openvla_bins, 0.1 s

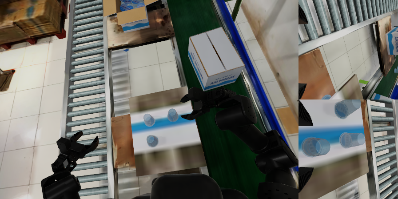R 165 48 824, -57 28 77, 4 -93 36, 72. L -317 185 908, 33 -54 77, 94 20 -26, 94. Camera 1032, -16 -37 -92

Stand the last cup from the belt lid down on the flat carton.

133 126 131 128 127 132 193 128 128 128 128 128 128 255
